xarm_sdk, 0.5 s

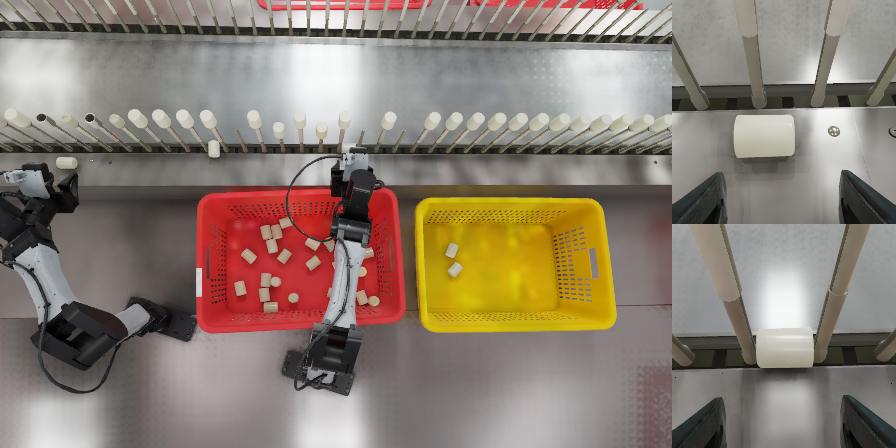R 542 -131 89, 78 28 -56, 33 -94 -1, 56. L 272 527 91, 82 26 -52, 31 -95 2, 56. Camera 202 -146 1081, 18 0 -98, 32 -95 6
right.set_servo_cartesian([542.3, -130.8, 88.6, -179.4, -56.1, 18.9])
right.set_gripper_position(487)
left.set_servo_cartesian([272.0, 527.4, 91.2, 177.9, -58.8, 20.1])
left.set_gripper_position(484)

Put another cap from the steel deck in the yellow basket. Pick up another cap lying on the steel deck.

right.set_servo_cartesian([564.1, -123.7, 69.9, -179.4, -56.0, 19.1])
right.set_gripper_position(488)
left.set_servo_cartesian([289.1, 541.9, 76.5, 178.3, -59.0, 20.4])
left.set_gripper_position(488)
